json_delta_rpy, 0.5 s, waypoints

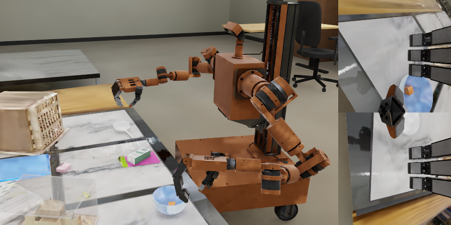R 603 -512 142, -7 -19 -98, -76 65 -7, 46, tips -135 -52 131, -145 -104 131, -122 -132 129, -101 -159 116. L 392 602 143, -4 20 -98, 86 50 7, 46, tips -134 60 128, -142 114 127, -117 140 126, -91 163 115. Base. Camera 683 1686 879, -16 -93 -34, -99 17 0

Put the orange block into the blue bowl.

{"right": {"position": {"x": -0.1, "y": -0.1, "z": 0.0}, "rotation": {"roll": 0.0, "pitch": -0.1, "yaw": 0.0}, "thumb": {"thumb_x": -0.3, "thumb_y": -0.1, "thumb_z": -0.2}, "index": {"index_x": -0.5, "index_y": -0.4, "index_z": 0.0}, "middle": {"middle_x": -0.6, "middle_y": -0.5, "middle_z": 0.0}, "ring": {"ring_x": -0.5, "ring_y": -0.4, "ring_z": 0.0}}, "left": {"position": {"x": -15.9, "y": 5.2, "z": 1.9}, "rotation": {"roll": -0.1, "pitch": 0.0, "yaw": -0.1}, "thumb": {"thumb_x": -0.3, "thumb_y": 0.0, "thumb_z": -0.1}, "index": {"index_x": -0.3, "index_y": 0.3, "index_z": 0.0}, "middle": {"middle_x": 0.5, "middle_y": -0.5, "middle_z": 0.0}, "ring": {"ring_x": -0.7, "ring_y": 0.7, "ring_z": 0.0}}, "base": {"forward": 0.0, "left": 0.0, "turn_left": 0.2}}
